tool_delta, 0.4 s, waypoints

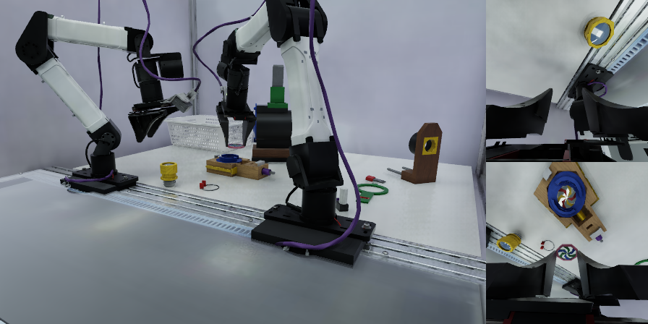R -21 170 960, -9 96 28, 98 3 20, 45. L -270 156 971, 13 99 1, -16 3 -99, 65. Camera 284, 0 23 97, 100 0 0

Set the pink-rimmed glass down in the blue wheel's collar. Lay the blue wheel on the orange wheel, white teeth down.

R583499536487499540455 L500500500500500500499
